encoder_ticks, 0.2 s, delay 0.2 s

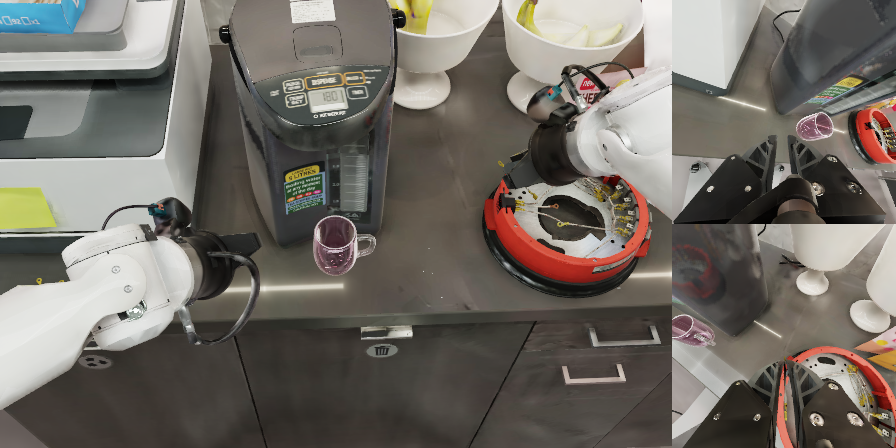R joints 35 -41 -48 -80 101 39 17, 590 -257 153, 48 29 -82, 53 -85 1, 0. L joints 5 -28 -3 -118 -146 9 51, 483 112 131, 58 -34 -74, 9 -88 48, 12. Camera 17 12 869, 57 -3 -82, -6 -100 0
2448,1586,1504,1134,3195,2496,2239,0,2110,1726,2016,705,382,2154,2626,12

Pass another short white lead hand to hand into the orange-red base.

2440,1567,1471,1191,3083,2436,2303,0,2104,1767,2038,720,419,2230,2644,13
